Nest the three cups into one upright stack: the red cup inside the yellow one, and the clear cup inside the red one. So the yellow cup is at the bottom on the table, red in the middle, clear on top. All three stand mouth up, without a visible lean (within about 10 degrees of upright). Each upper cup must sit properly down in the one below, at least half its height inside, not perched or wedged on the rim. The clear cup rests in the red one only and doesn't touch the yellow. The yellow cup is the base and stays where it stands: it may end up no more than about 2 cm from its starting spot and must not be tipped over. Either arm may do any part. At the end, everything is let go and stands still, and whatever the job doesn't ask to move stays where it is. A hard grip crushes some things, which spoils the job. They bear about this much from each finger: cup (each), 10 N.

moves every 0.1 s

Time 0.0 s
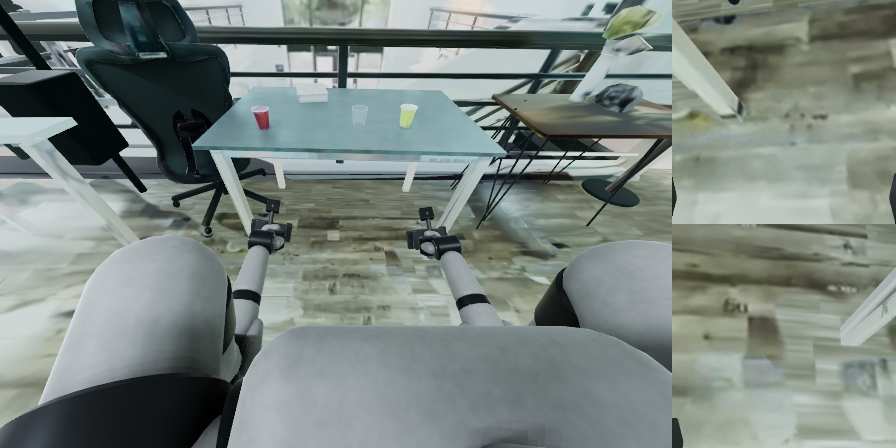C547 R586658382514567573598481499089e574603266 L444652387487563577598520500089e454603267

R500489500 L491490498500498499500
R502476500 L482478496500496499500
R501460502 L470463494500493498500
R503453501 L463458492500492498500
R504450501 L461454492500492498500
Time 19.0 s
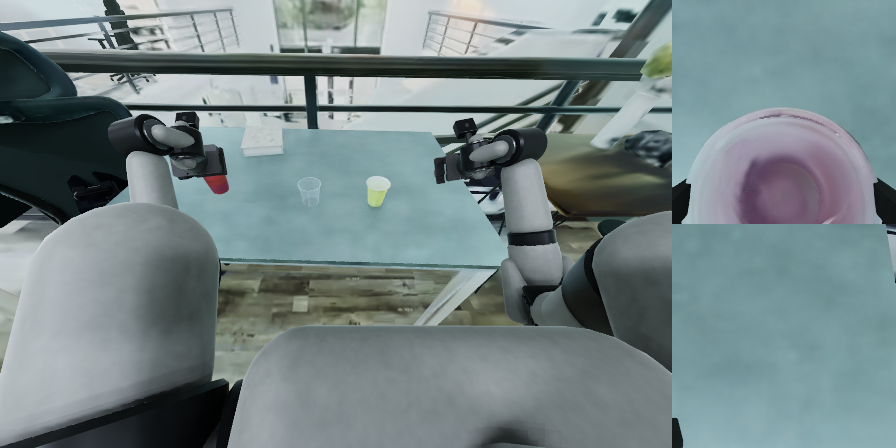C547 R586587383514567573598481499089e588586281 L418584379486570570598499520064e438585282

L525490500499505500500
R499502500 L531491500499506500500
R499505499 L540491500499508499500
R500503499 L524491499500505499500
L523492499500505500500
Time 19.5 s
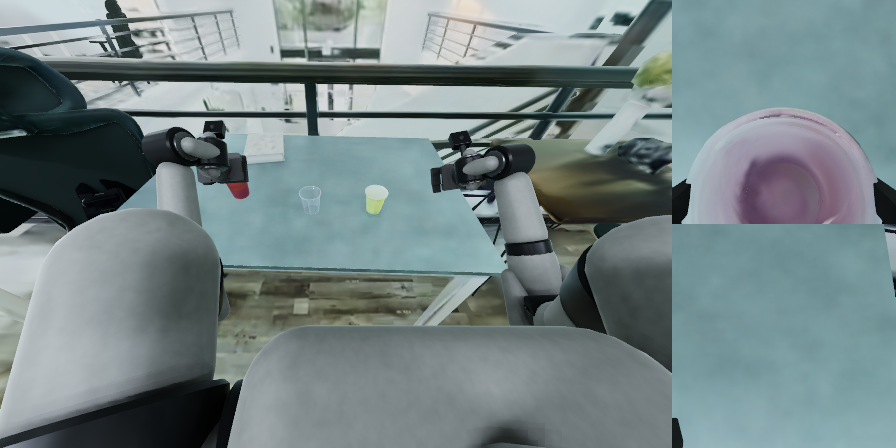C547 R586594383514567573598481499089e589588278 L431588379493571571599499511064e442589280

R499503501 L531494500499507500500
R499506499 L540493501499509500500
R500504498 L523492500500505500500
L523493499500504500500
L531496499499506500500
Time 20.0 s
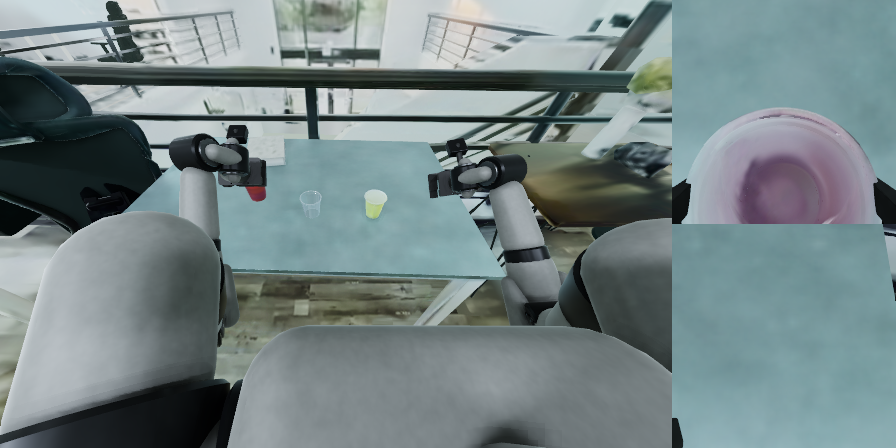C547 R586600383514566574598481499089e590590275 L445592379499571571600500501064e446592280

R500503500 L541494500499509499500
L524492500500505500500
L524494500500505500500
R499502499 L531494500500506500500
L540494500500508500500
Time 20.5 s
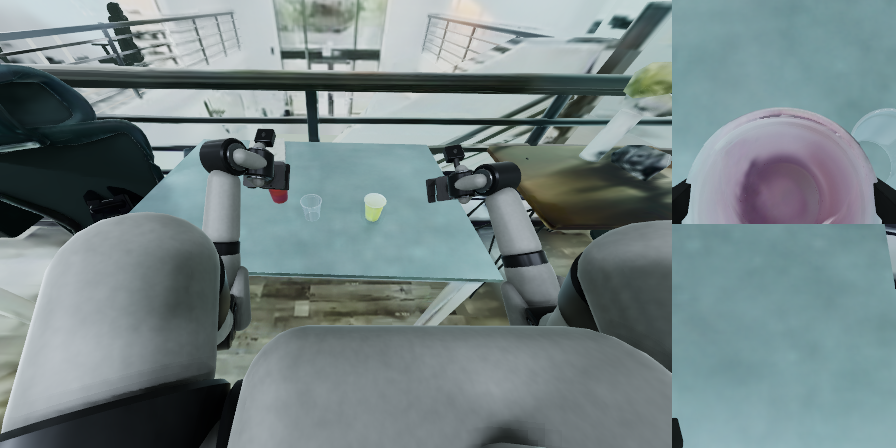C547 R586603383514567573598481499089e590591274 L461593380508571570599499490064e450594281

L524495500500505500500
L524495500500505500500
L530496500499506500500
L540494500499508500500
L524493500500505500500
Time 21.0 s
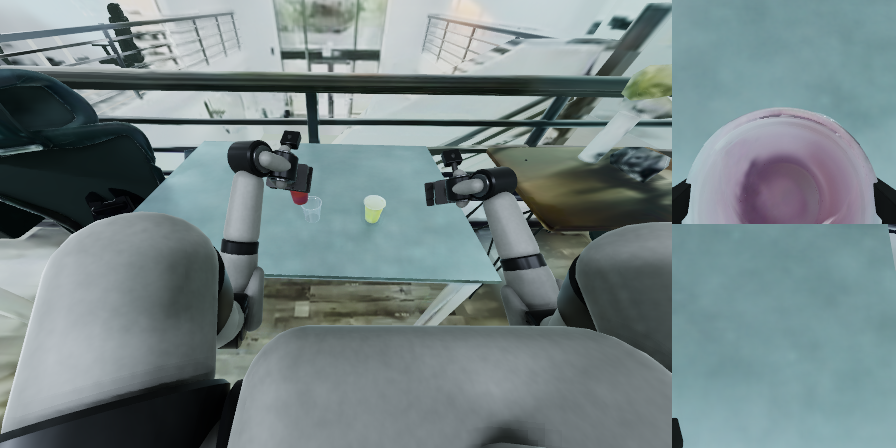C547 R586606383513567573598481499089e590591273 L476594380515571569598499479064e455594282

R500498501 L523495501500505500500
L531498501500506500500
L540497501500508500500
L524496501500505500500
L523497501500505500500
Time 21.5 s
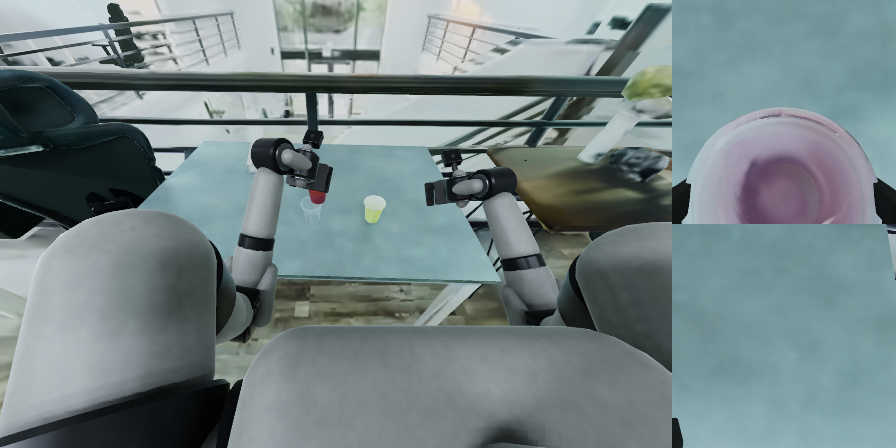C547 R586606383514567573598481499089e590591273 L489594380521571567596499470064e459593285

L531499501500506500500
L537498501500508500500
L524496502501505500500
L518497502501504500500e512500504
L519500501500504500500e514502503
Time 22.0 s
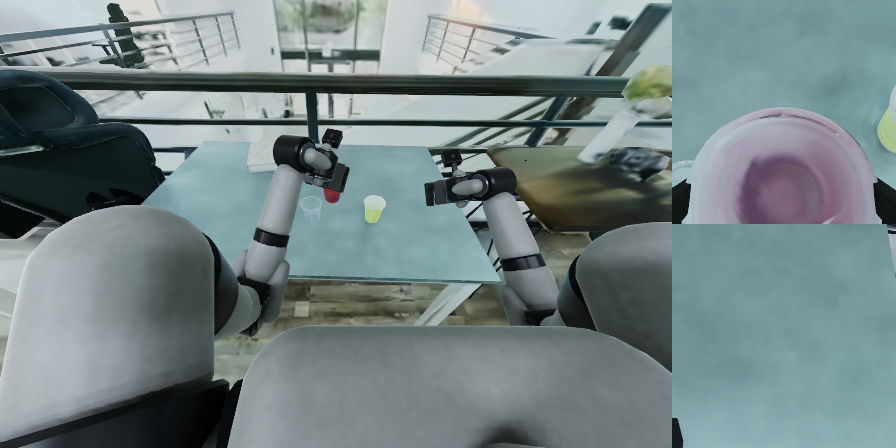C547 R586606383514567573598481499089e590591273 L502594381526571566593501463064e463592287

L522500498499504499500
L517500499499503499500
L511501500499503500500
L509501500
L509499500500502500500
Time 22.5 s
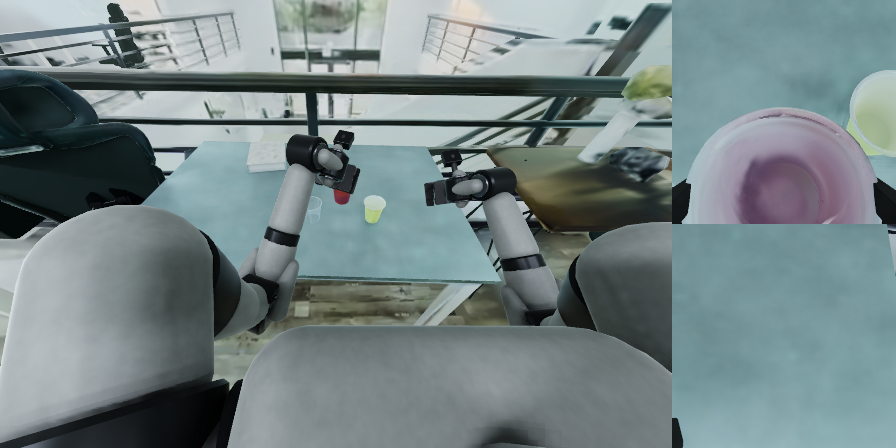C547 R586606383514567573598481499089e590591273 L508595380530571563591499458064e466592288

L509499500500502500500
L509498500501502500500
L509498501501502500500e507502501
L506499501e507502501
L505499499
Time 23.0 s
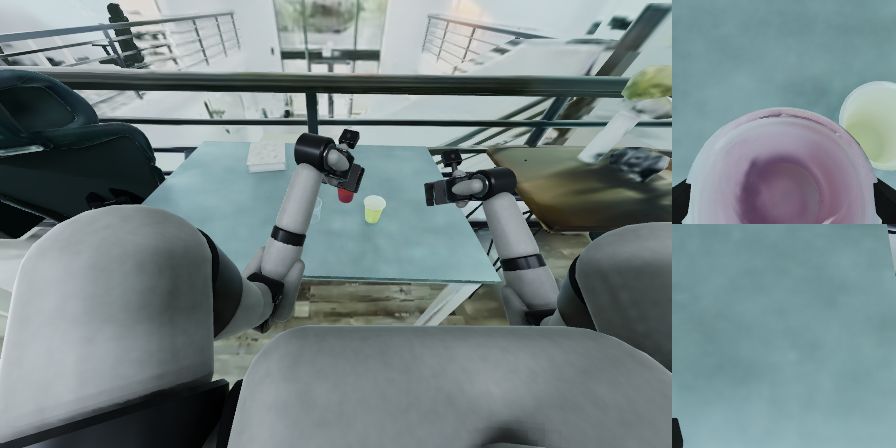C547 R586606383514567573598481499089e590591273 L511594381530571564590501457064e468592289

L503500497
L502500497
L502500497
L502500498
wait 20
L514499503
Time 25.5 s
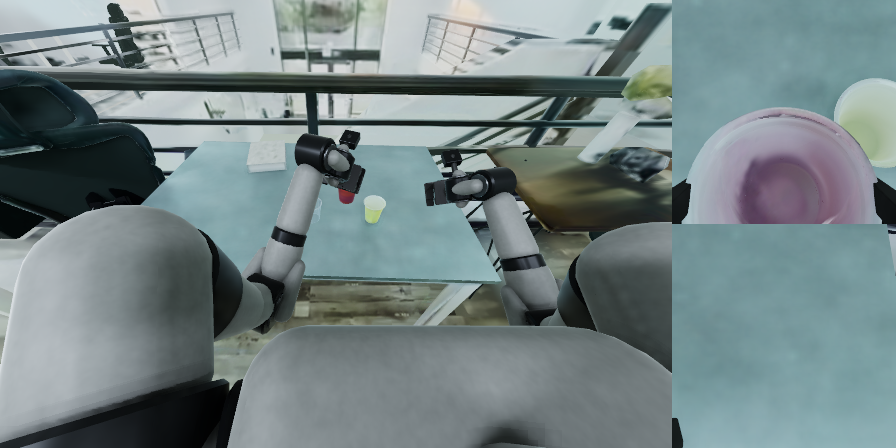C547 R586606383514567573598481499089e590591273 L513594381531571563590500456064e469592289

L529500506
L537500509
L535497512
L534496512
L534496511
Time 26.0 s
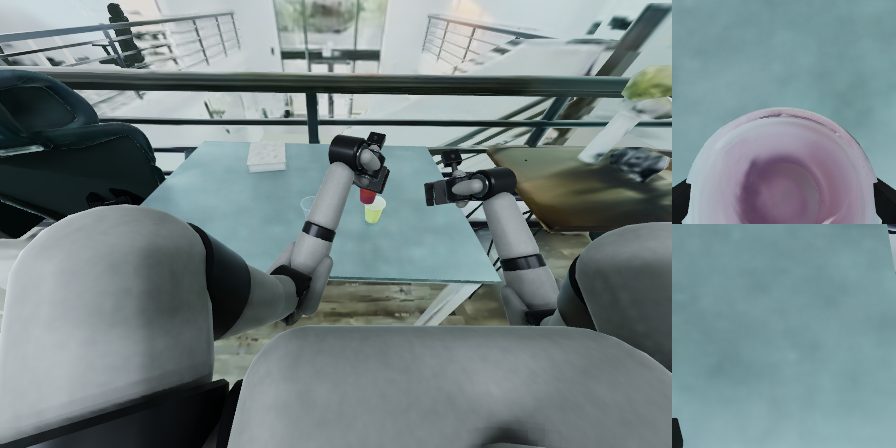C547 R586606383514567573598481499089e590591273 L530597384532572562589499455064e481590291

L525501509
L516507507e518499497
L505516505e511505492
L503524501
L500528500
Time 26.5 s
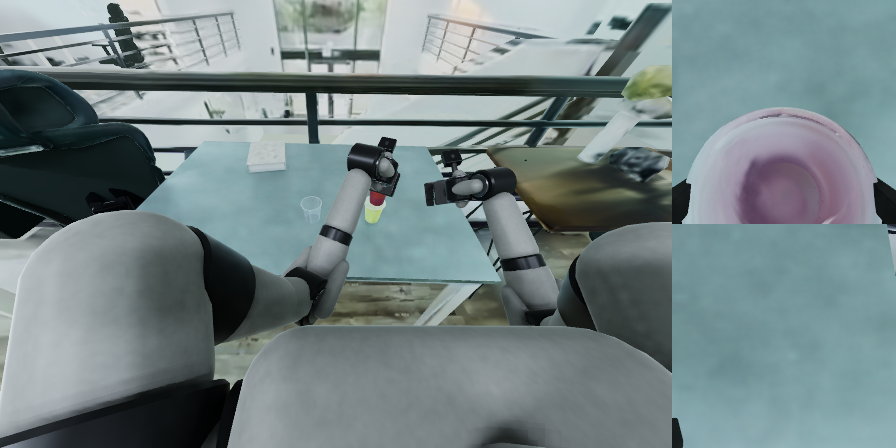C547 R586606383514567573598481499089e590591273 L537602386532570563590499455064e487590290

L496527501
L497522500
L498517501
L499513501
L498512501e504504494
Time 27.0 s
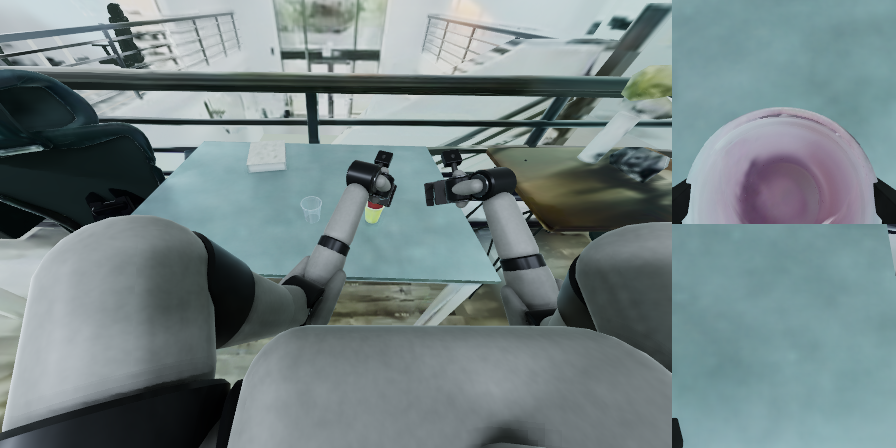C547 R586606383514567573598481499089e590591273 L536611386532571563590499456064e485593287

L498510501e504504494
L499509500
L501506501
L500506501
L499507500
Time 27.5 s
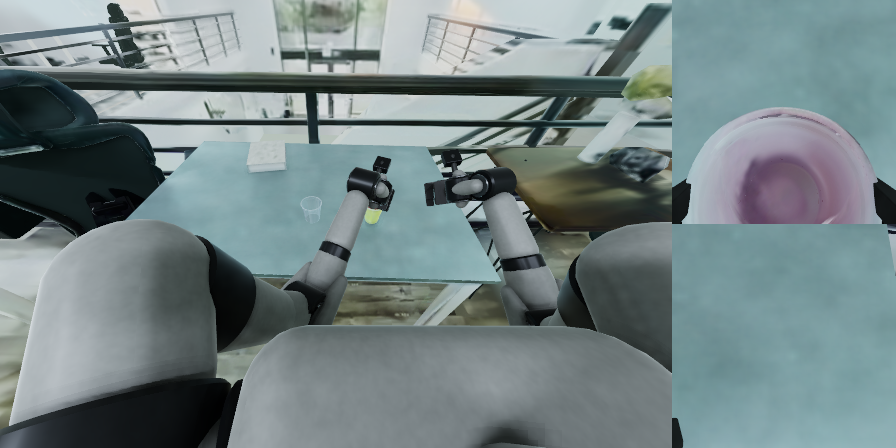C547 R586606383514567573598481499089e590591273 L536615386531571563590499456064e486594285

L499504501
hold
hold
hold
hold
hold
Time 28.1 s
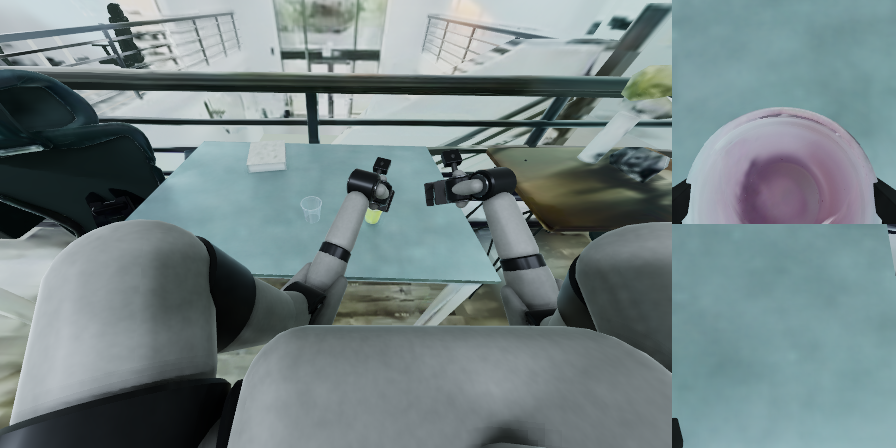C547 R586606383514567573598481499089e590591273 L536616386532571563590499456064e486594285

hold
hold
hold
L500499500500500500526
L500499500500500500526
L500499500500500500515
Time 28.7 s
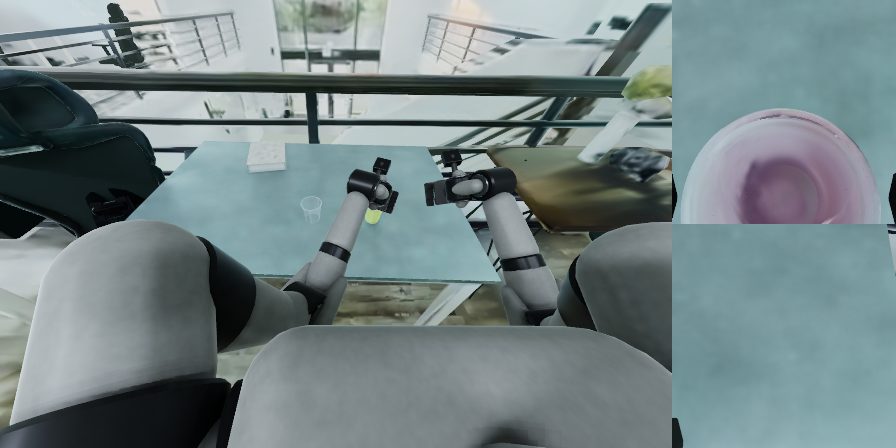C547 R586606383514567573598481499089e590591273 L536616386531571563590500456089e486594285

hold
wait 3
L498485500500498500500
L497470499500496500500
L484469497501494499500
L473475496502494499500
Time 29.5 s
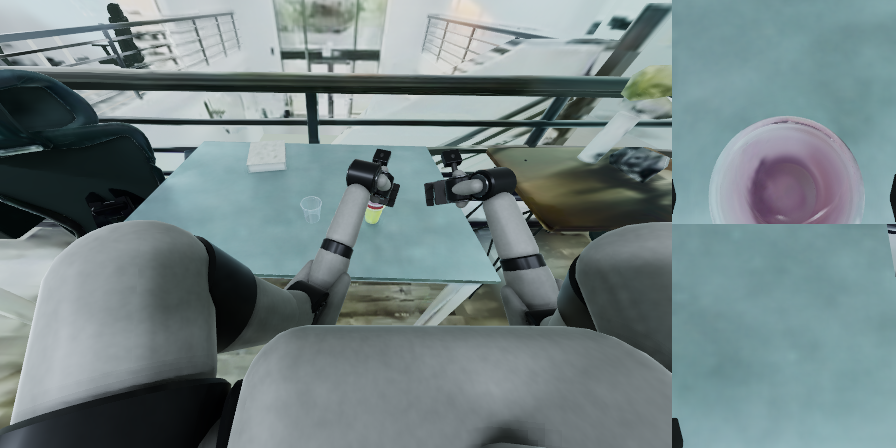C547 R586606383514567573598481499089e590591273 L535609385530570564591499459090e488594285

L462488494500493500500
L474499494498495501500
L476500494499496501500
L470496493500496500500
L461497492500494500500
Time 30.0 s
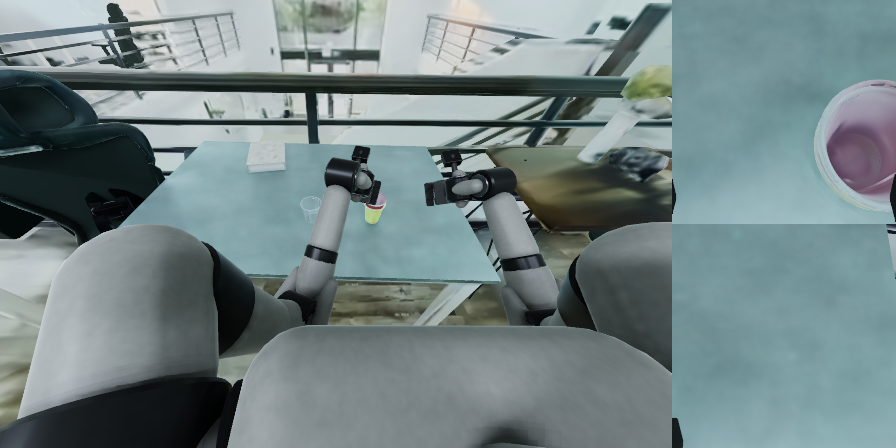C547 R586606383514567573598481499089e590591273 L517605383522570568595500469090e483597282

L476501493499496500500e496506492
L479502493499497500500
L470501492500495499500
L463501492500494500500
L477505493499497500500
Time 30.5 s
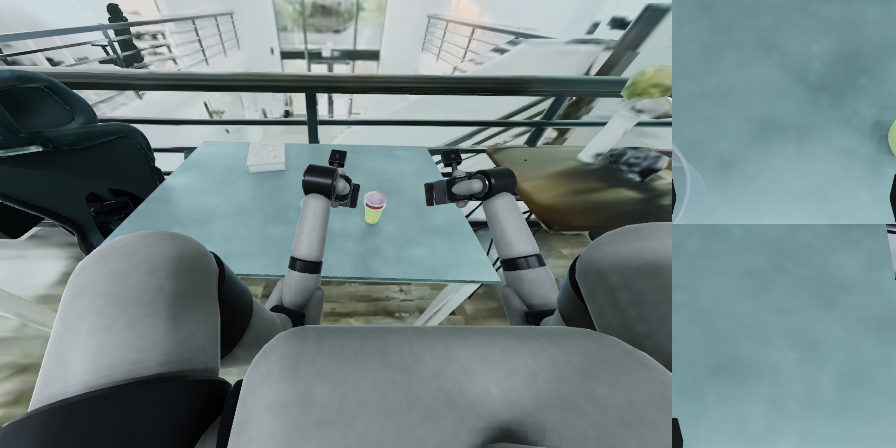C547 R586606383514567573598481499089e590591273 L503607380517570569597500476090e478601277

L479505493499497500500
L472504492500496499500
L465506492500495500500
L479506493499497500500
L484504495499498499500
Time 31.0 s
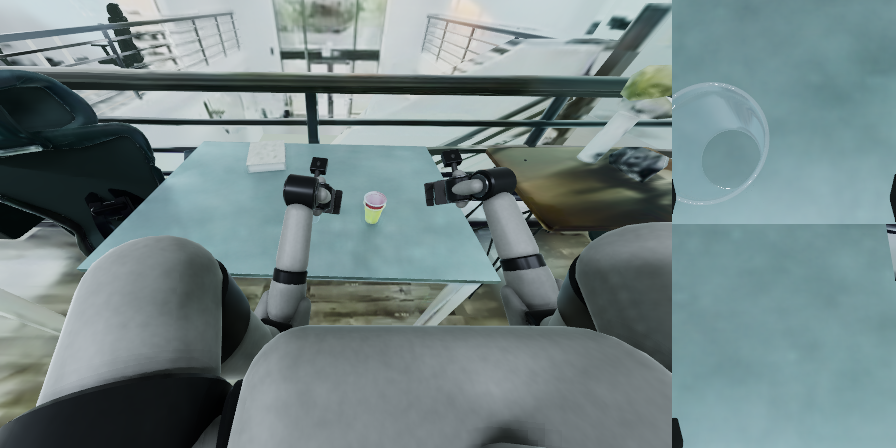C547 R586606383514567573598481499089e590591273 L491610377512571570598500482090e473604273

L485502495500498499500
L483503495500497500500
L488504496
L489501497500498499500
L491499498
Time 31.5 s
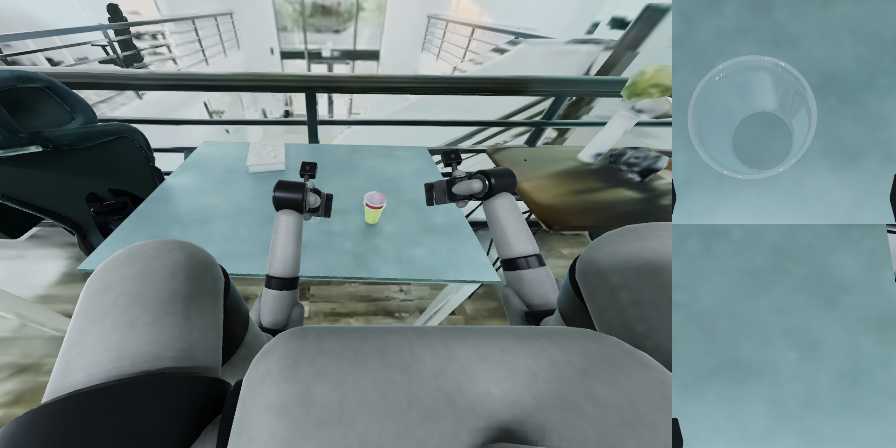C547 R586606383514567573598481499089e590591273 L484613375510571569599500486090e471605270

L494499499
L493500499501499500500
L493499498
L493499498500498500500
L495498499
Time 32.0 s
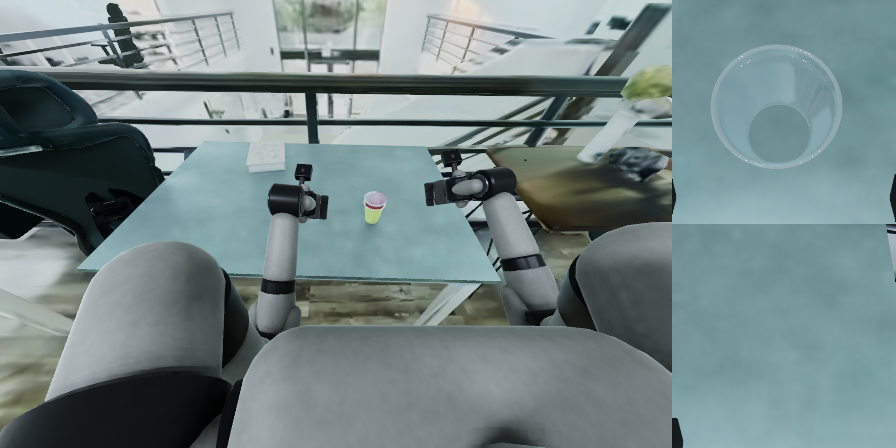C547 R586606383514567573598481499089e590591273 L481614374509571570599500488090e470606269

L498497500e495498500
L499497500e494498500
L498497500
L498496502
L498496502
